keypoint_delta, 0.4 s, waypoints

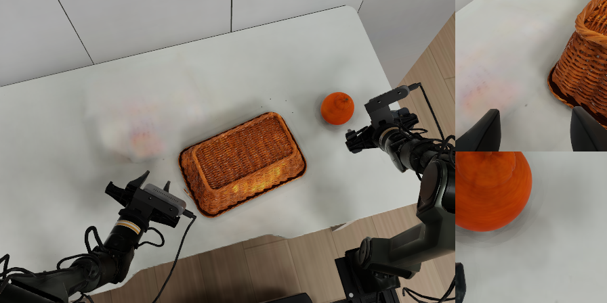R 350 936 394, 0 79 61, 91 -26 33, 99. L -159 892 237, 25 50 83, 87 25 -42, 44. Camera 1013, 0 95 33, 100 0 0

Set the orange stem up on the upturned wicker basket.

R470476523491490515520525462 L491487501491490511496493502
